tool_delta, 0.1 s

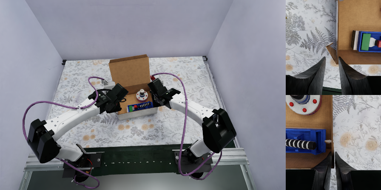R 79 811 447, -12 83 55, 98 0 21, 5. L -166 774 394, -12 82 55, 98 0 22, 23. Camera 913, 0 85 53, 100 1 0

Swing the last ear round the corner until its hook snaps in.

R500500500500500500495 L495501506498501499524
